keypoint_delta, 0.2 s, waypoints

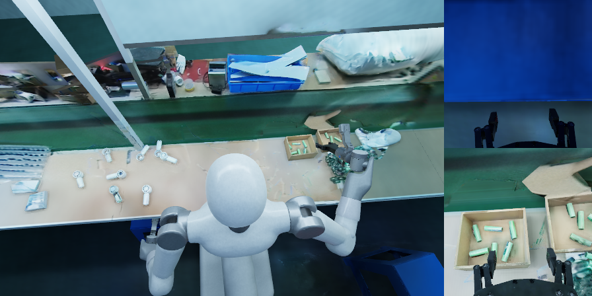R 541 1040 557, -15 69 70, 99 10 11, 70. L -487 1494 132, -28 92 27, 96 29 1, 70. Camera 1897, -2 89 46, 100 2 0

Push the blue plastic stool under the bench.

R500501499496498501505499502 L499500505501499506501500505
